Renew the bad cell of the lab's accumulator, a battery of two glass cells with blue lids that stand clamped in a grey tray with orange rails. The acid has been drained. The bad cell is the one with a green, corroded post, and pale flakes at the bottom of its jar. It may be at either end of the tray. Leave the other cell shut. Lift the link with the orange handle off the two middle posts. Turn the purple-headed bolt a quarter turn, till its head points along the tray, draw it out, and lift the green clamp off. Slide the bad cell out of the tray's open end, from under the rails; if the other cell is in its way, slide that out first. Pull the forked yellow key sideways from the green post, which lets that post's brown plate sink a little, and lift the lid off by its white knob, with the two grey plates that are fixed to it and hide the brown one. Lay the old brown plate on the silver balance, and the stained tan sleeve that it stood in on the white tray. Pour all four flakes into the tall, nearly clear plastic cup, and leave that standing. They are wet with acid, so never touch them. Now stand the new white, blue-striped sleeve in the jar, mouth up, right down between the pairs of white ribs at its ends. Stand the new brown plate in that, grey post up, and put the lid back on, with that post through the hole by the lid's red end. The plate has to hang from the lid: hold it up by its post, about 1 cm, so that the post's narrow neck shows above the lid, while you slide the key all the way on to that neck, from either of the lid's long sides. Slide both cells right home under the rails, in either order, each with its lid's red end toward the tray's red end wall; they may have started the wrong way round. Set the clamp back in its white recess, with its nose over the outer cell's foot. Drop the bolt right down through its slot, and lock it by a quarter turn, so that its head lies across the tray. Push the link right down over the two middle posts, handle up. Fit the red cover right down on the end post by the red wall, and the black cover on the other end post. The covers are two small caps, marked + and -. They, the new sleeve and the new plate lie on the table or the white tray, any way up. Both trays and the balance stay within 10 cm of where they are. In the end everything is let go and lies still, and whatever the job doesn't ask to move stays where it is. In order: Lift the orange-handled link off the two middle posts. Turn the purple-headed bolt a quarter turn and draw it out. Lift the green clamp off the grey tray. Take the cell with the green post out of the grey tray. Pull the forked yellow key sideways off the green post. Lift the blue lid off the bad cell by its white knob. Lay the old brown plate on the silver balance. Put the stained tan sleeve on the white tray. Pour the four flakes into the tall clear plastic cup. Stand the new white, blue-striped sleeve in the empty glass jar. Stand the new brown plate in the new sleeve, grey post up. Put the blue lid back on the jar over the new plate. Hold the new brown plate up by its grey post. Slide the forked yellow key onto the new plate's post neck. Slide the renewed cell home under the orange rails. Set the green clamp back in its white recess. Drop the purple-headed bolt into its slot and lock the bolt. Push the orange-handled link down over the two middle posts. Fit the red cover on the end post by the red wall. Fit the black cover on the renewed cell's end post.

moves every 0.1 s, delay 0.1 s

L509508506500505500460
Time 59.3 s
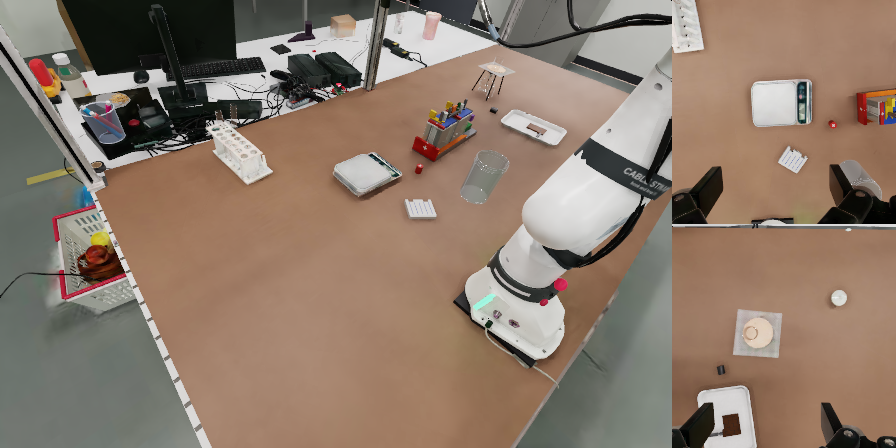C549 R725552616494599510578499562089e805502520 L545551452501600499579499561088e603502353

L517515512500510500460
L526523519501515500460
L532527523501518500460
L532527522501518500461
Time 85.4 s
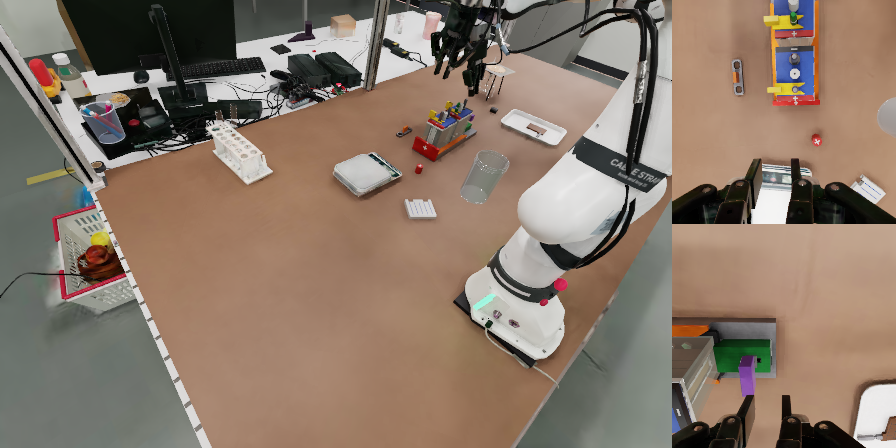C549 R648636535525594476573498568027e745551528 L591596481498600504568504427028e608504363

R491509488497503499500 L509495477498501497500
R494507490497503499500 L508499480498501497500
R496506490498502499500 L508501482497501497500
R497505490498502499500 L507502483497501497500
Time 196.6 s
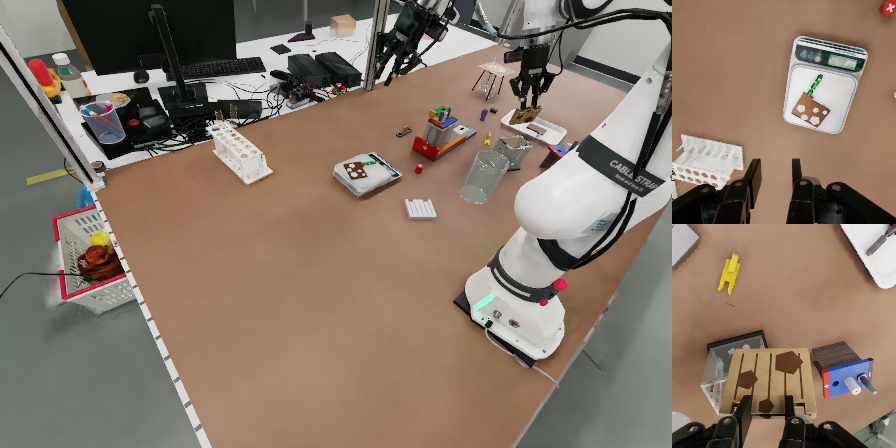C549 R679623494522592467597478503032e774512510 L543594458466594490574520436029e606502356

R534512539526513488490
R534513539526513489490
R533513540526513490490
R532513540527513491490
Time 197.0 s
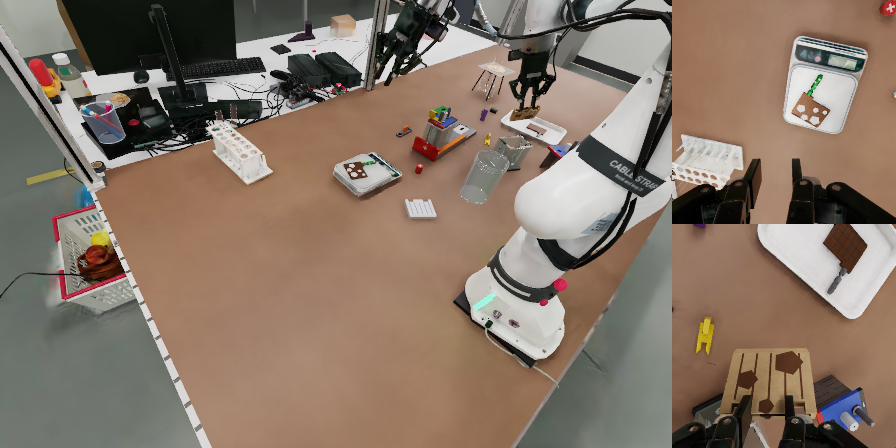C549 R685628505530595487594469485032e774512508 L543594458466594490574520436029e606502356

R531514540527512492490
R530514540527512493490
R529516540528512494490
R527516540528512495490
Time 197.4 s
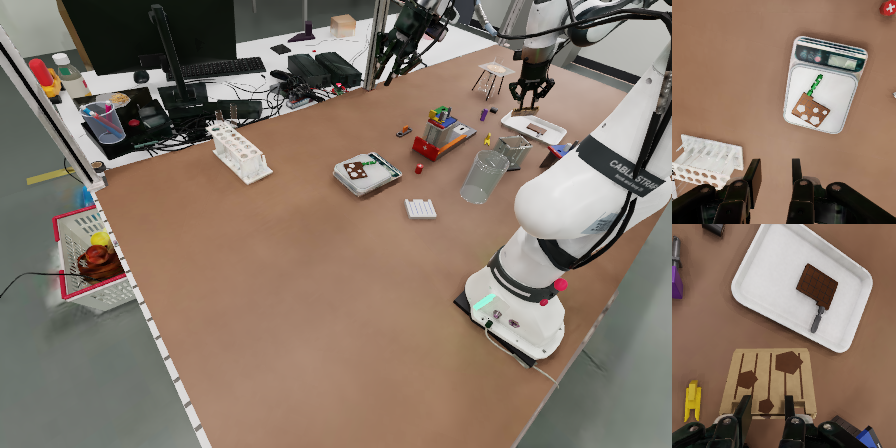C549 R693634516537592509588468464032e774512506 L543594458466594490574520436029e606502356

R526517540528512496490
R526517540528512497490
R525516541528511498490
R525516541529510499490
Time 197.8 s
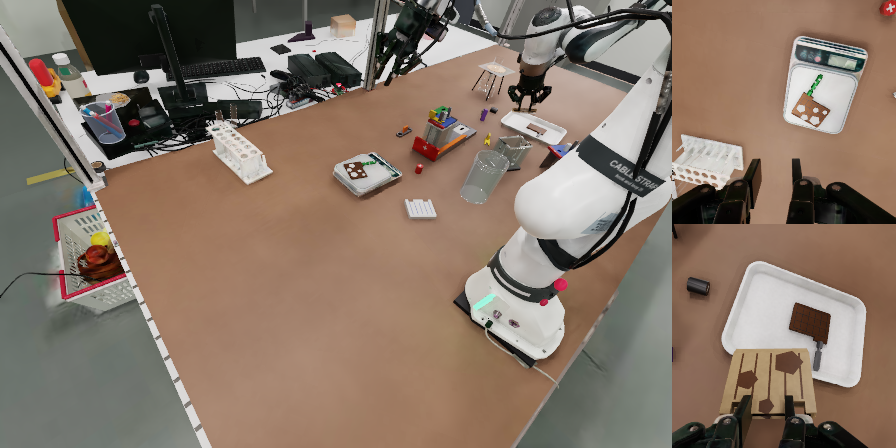C549 R699640527543586529582477448032e771514504 L543594458466594490574520436029e606502356

R525515541529510499490
R525515540529510500490
R524514540528509500490
R519508531521506500490
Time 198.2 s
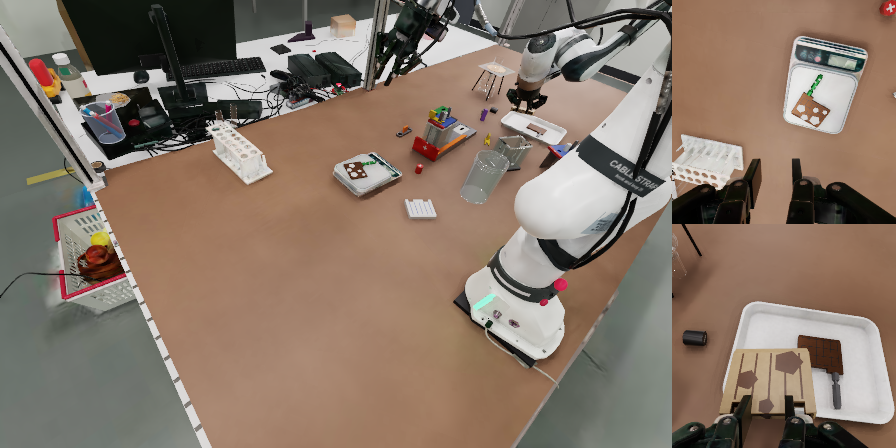C549 R704646537546575546577492436032e767517502 L543594458466594490574520436029e606502356

R517507527518505500490
R515506524517504500490
R514506523516504500490
R513504520513503500490
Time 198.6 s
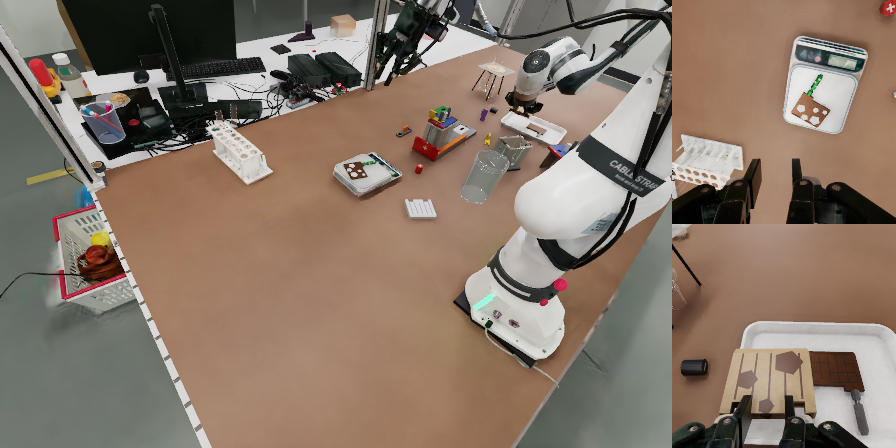C549 R707651542548568555574502433032e763520500 L543594458466594490574520436029e606502356

R512503516511503500490
R509502514508502500490e496505487
R508501513507501500490e497504485
R506502511506501500490
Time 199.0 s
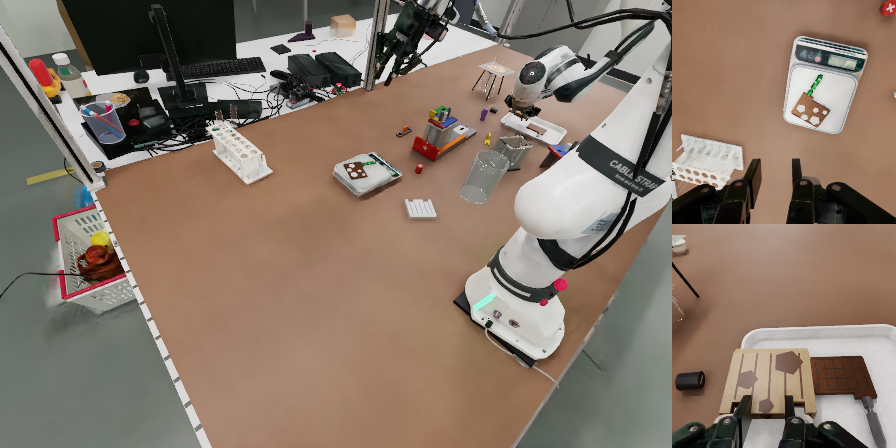C549 R709653545549564559573507432032e760523498 L543594458466594490574520436029e606502356

R507505507505501500490
R507506506504502500490
R506505507503502501490
R505502507502502501490e500502491
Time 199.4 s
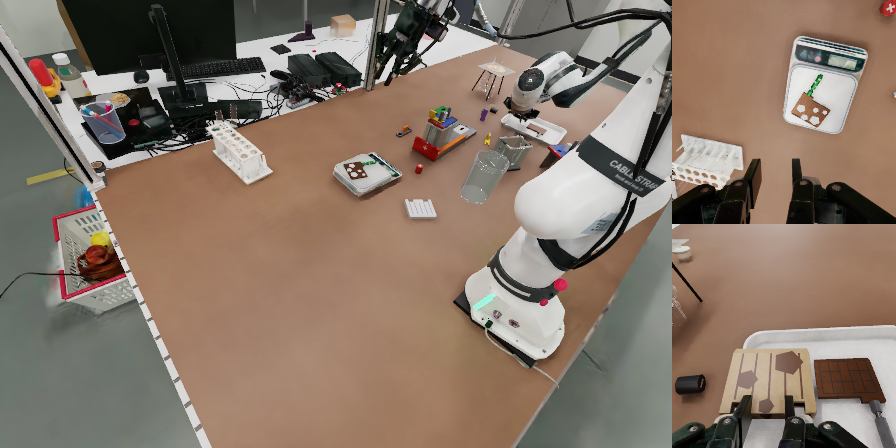C549 R710656546549562561573509432032e759525495 L543594458466594490574520436029e606502356

R504498507502502501490e501500492
R505497504
R505497502
R505497502
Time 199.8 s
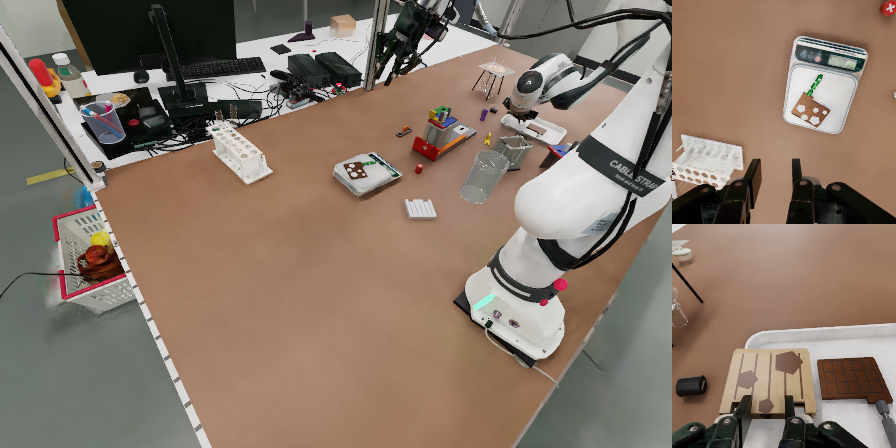C549 R709656546549561562573510432032e758525494 L543594458466594490574520436029e606502356

R506497503
R506497504
R506497503
R506497503
R506497503
R505498502
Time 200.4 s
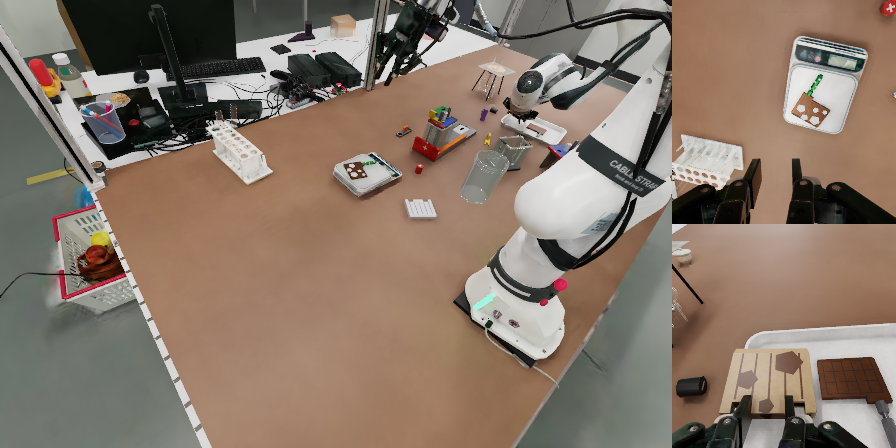C549 R710656547549561562572511432032e758525494 L543594458466594490574520436029e606502356

R505498501
R504499500
R503499500
R503499500
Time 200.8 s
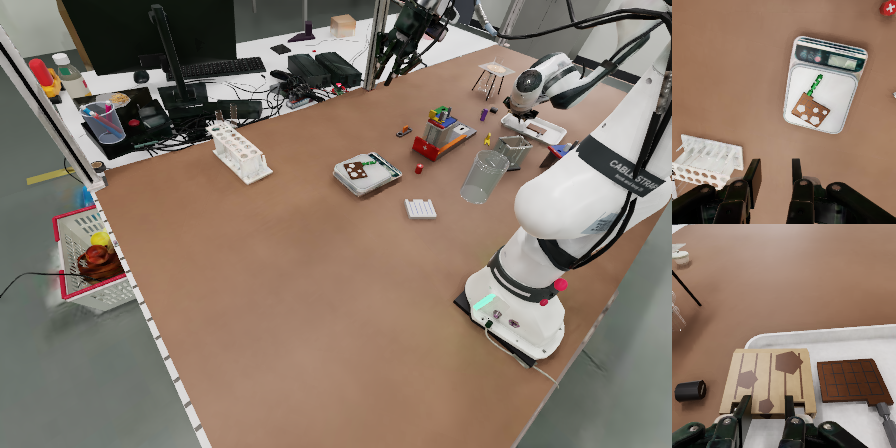C549 R710656547550561561572511431031e758525494 L543594458466594490574520436029e606502356

R503499500
R503499499
R503499499
R503499499
R502498500
R501498500
R500498500
R500498500
R500498500
R500498500
R499502499
R497507499
R497511499
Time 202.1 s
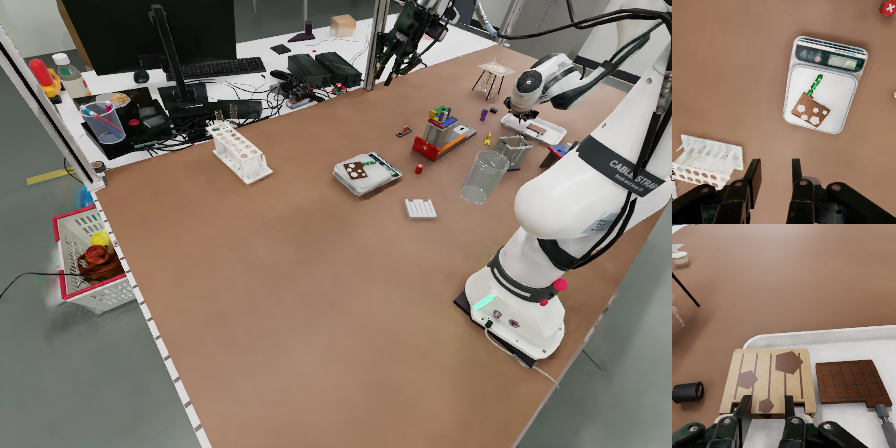C549 R710656547550561561572511431032e758526493 L543594458466594490574520436029e606502356

R498515500499500501490
R498515500e493511488
R499515501e493512486
R499514501
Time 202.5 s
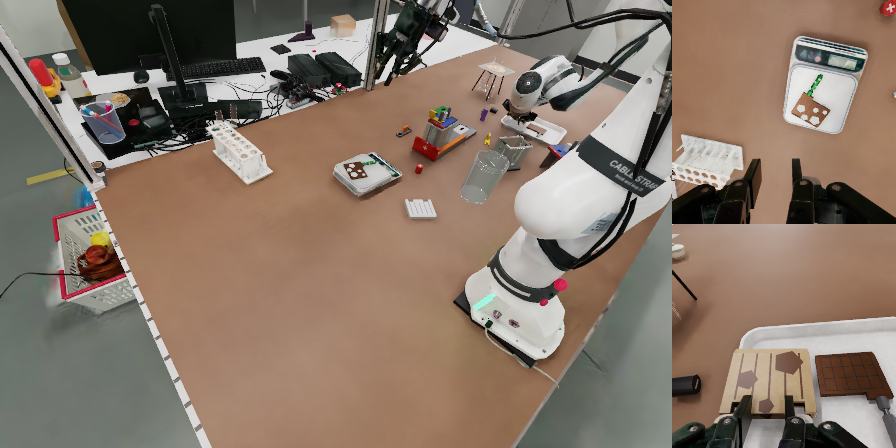C549 R710659547549563560571511430032e758527492 L543594458466594490574520436029e606502356

R499513500
R500512501
R501512502
R500509502e495510489
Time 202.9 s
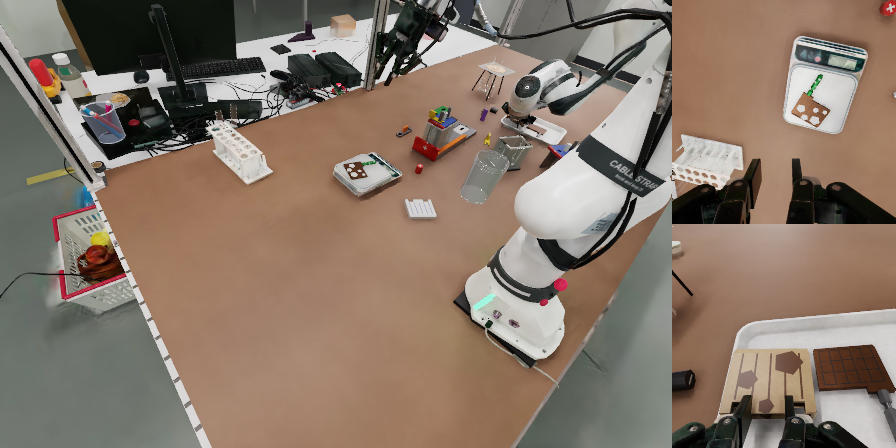C549 R711662546549562561571511431032e757528489 L543594458466594490574520436029e606502356

R500507502e496508489
R499504501
R499504501
R499504501
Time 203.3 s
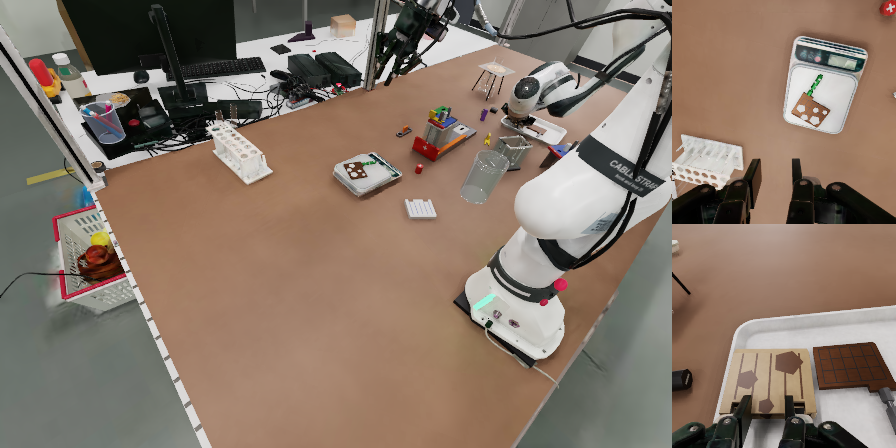C549 R711663546549563561571512430031e756529488 L543594458466594490574520436029e606502356

R499504502
R499504502
R499504502
R499503502
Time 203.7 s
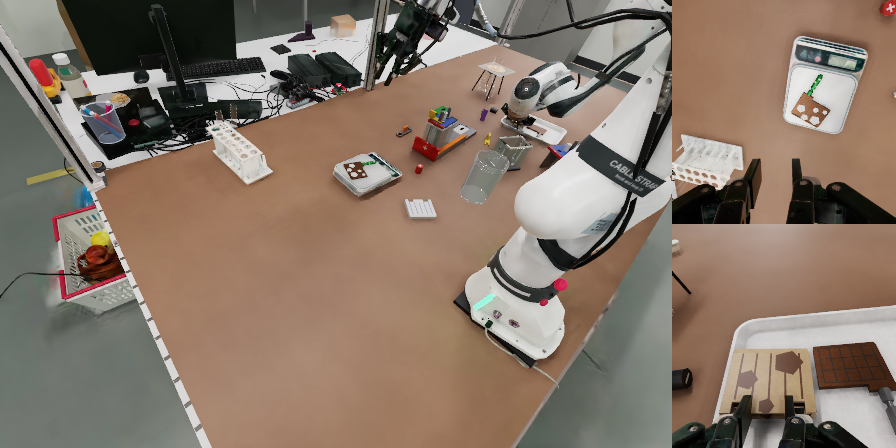C549 R711663547549562561571511431031e756530487 L543594458466594490574520436029e606502356

R499502501
R498501501
R498500500
R497500500
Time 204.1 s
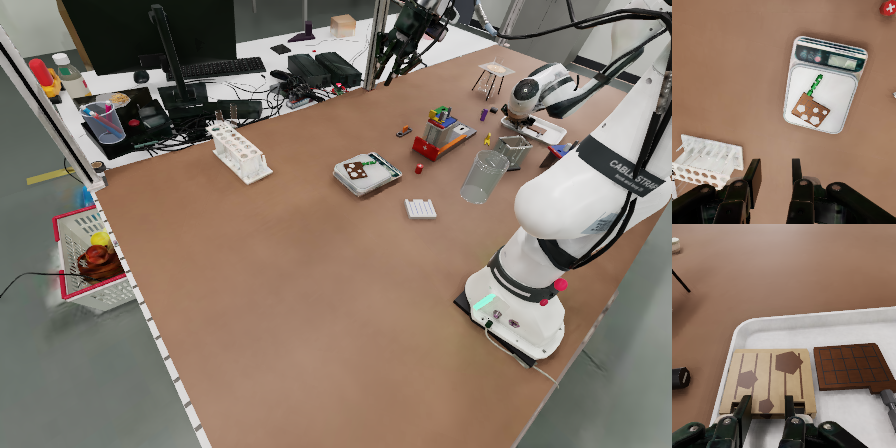C549 R711664547549562561572511431031e756530487 L543594458466594490574520436029e606502356

R497500500
R497499500
R497499500
R497499500
R497499500
R497499500
R497499500
R498500500
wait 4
R499500500500500500514
R499500500500500500508
R499500500500501500508
hold
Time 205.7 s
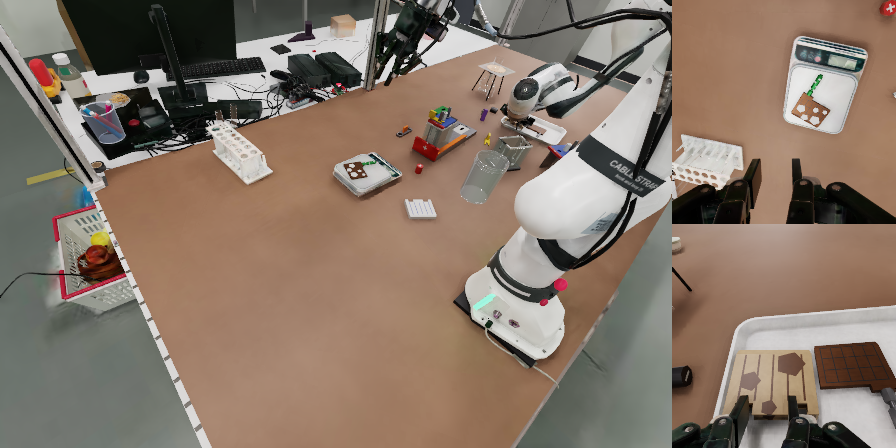C549 R710664547549563561572511431039e756530487 L543594458466594490574520436029e606502356

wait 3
R501499501
R501499501
R501499501
hold
R501489501 L513506502501502496540
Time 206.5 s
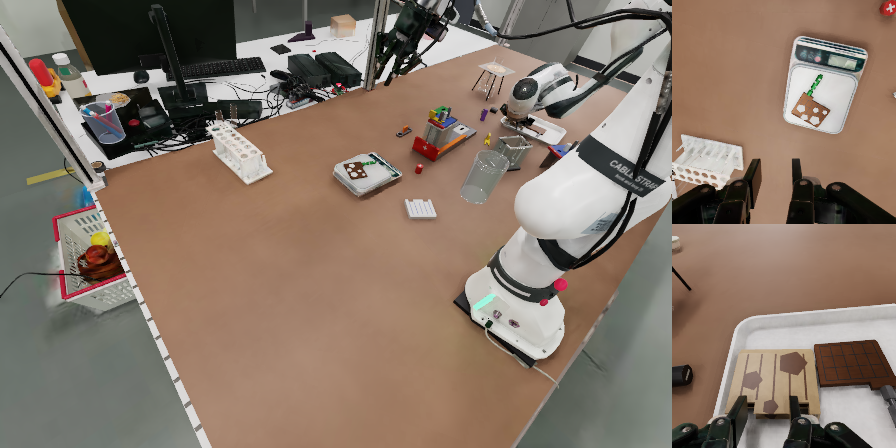C549 R710664547549563560571511431039e756530487 L543594458466594490574520436029e606502356

R501480501 L526511503501504492540
R499470501499499499500 L540516505502506488540
R498462499497497499500e521477502 L547519506502508485540
R498458498495496499500e525473503 L548518507503509485538
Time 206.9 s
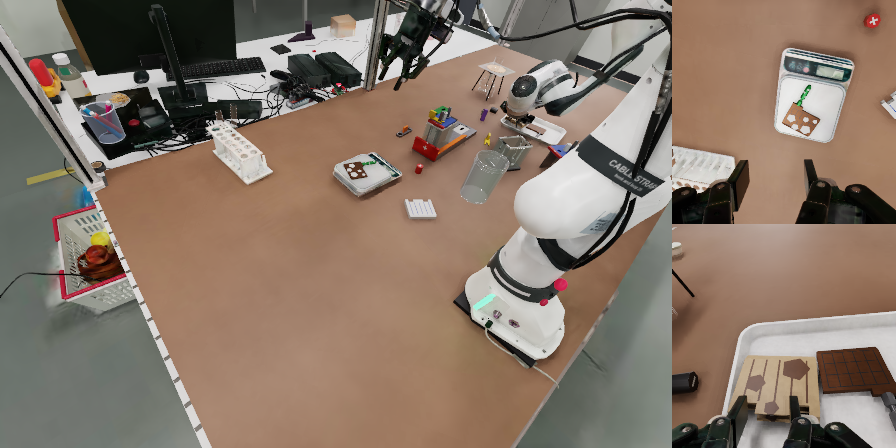C549 R709659548550562560571510431039e757529488 L552598459473596491573514433059e606502356

R496456498492494499500 L547518508504509484530
R497457497489493499500 L547518508505509484521
R497458498487493499500 L547518508505509484512
R501469497490495499500 L535513506505507488500
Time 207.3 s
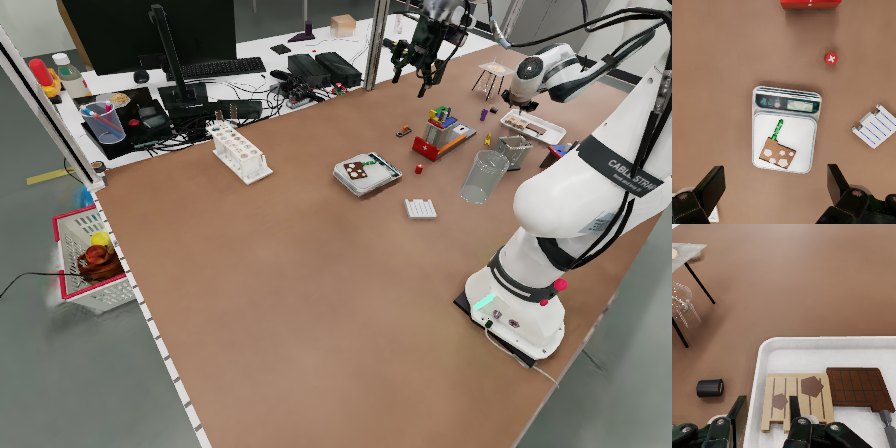C549 R705647549547566559576504435039e762523489 L565603460487599494570504428089e607502355

R501470498489494499500 L535513506505507488500
R500469498487492498500 L538514507506508487500
R497466500485490498500 L544516508506509486500
R499472499488493499500 L534512506505507489500
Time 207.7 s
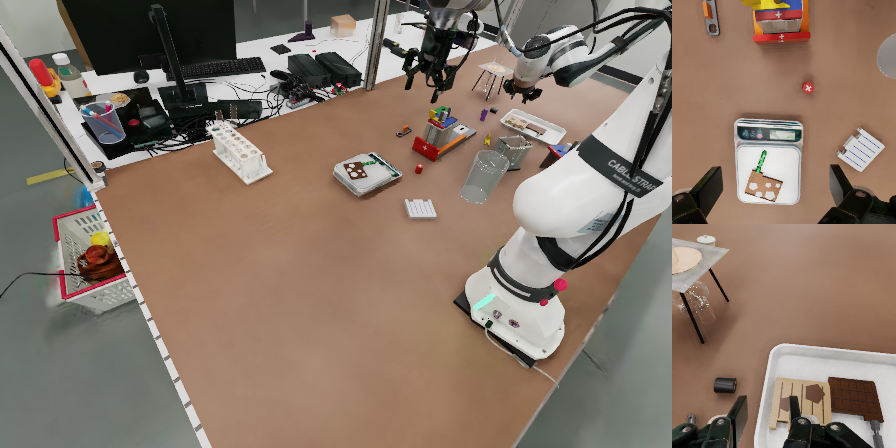C549 R702639550544571555581495441039e767518493 L576608462499600497565498424089e608502355

R498469499487493500500 L535513507506507489500
R496467499486491499500 L538513508506507488500
R493463499485490499500 L543515509507508486500
R495471499489492500500 L533512507506506489500
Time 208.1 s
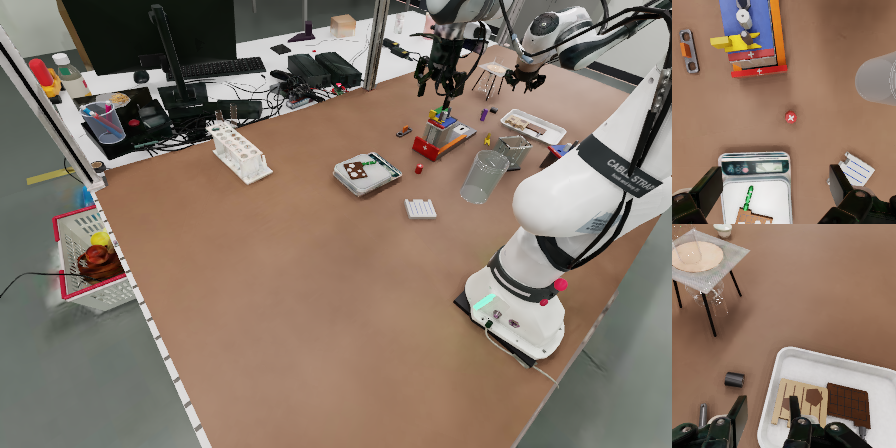C549 R700631551541576551585489448039e772514496 L586611462508600499560494420089e609502355

R494469499489492500500 L533513508507506489500
R494469499488490500500 L536514509507506488500
R492465499486489499500 L542516510508507487500
R495472499489492500500 L532513509506505490500
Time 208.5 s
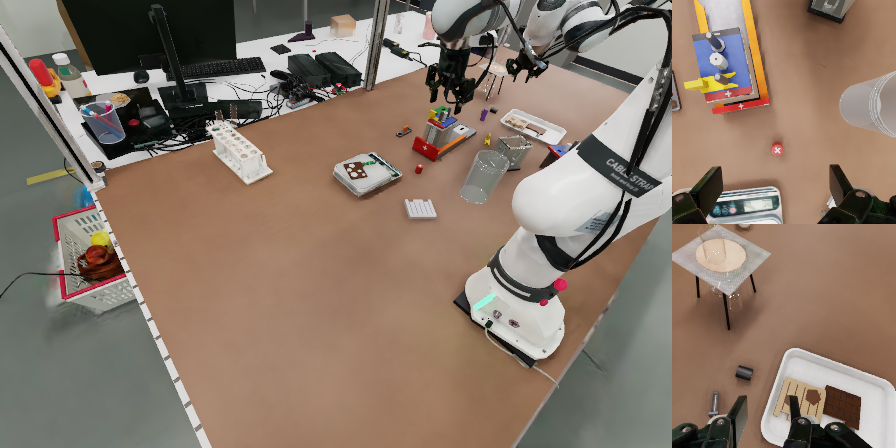C549 R696621552536582545590482460039e777510500 L598616463521598502553491416089e609502355

R494469499489491500500 L532515510507505490500
R493468499489490500500 L535516512508506489500
R490464499487488500500 L540519513508507487500
R493472498490491501500 L530516511507505490500
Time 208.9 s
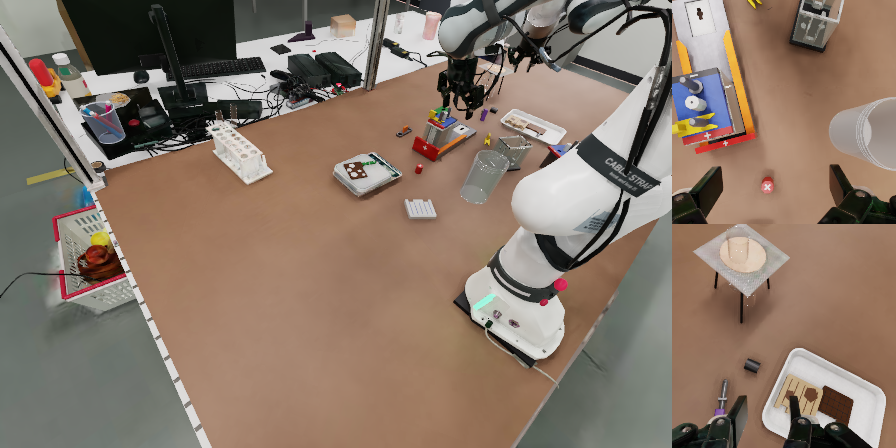C549 R692613554532586539593478471039e780509502 L610619464532595505547489412089e610502356

R493471499490491501500 L531517512507504490500
R493470499490490501500 L534517513508505489500
R491466499489488501500 L540519514509506488500
R494473499491491501500 L529516512507504491500
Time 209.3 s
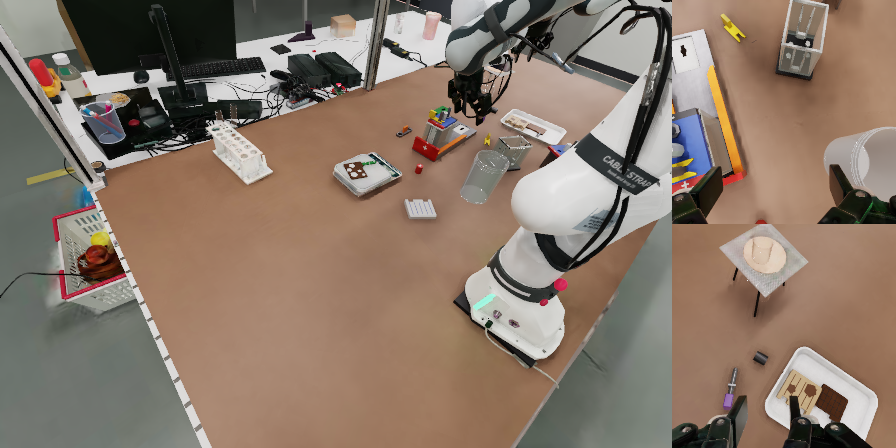C549 R689604555527590534596477484039e782507504 L621624465542590508540489409089e610503359

R495475499492492501500 L530517512508504491500
R496478498493493500500 L532517513509504490500
R495477498493492500500 L538519514510504488500
R497482498495494501500 L528516512507503491500
